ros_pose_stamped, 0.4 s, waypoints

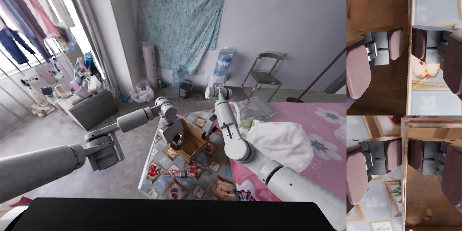R 606 -264 92, 2 8 -100, -65 76 5, 18. L 523 -42 89, -3 -26 -97, -67 72 -17, 18. Base. Camera 60 1 894, 71 1 -70, 1 -100 0
right_pose: {position: {x: 0.6061, y: -0.2639, z: 0.0923}, orientation: {x: -0.348, y: 0.937, z: 0.036, w: 0.021}}
right_gripper: {position: 0.0179}
left_pose: {position: {x: 0.5227, y: -0.0419, z: 0.0894}, orientation: {x: 0.354, y: -0.926, z: 0.116, w: 0.060}}
left_gripper: {position: 0.0178}
base: {forward: 0.0000, left: 0.0000, turn_left: 0.000}

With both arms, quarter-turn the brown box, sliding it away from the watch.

right_pose: {position: {x: 0.5969, y: -0.2643, z: 0.0930}, orientation: {x: -0.291, y: 0.956, z: 0.032, w: 0.009}}
right_gripper: {position: 0.0175}
left_pose: {position: {x: 0.5394, y: -0.0336, z: 0.0880}, orientation: {x: 0.298, y: -0.947, z: 0.113, w: 0.037}}
base: {forward: 0.0000, left: 0.0000, turn_left: 0.001}
